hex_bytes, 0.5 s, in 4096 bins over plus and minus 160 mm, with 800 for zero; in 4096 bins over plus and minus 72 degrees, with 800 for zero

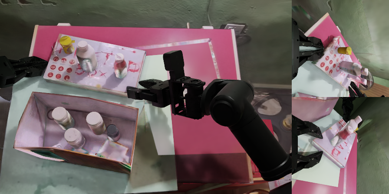R -21 820 370, -65 62 43, 74 41 53, 49. L -323 833 454, 68 54 49, 58 1 -82, 3. Camera 851, 2 93 38, 100 -2 0

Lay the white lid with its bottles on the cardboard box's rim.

8D57657587F37F77FF9048FB80C7848067F57FCF3A
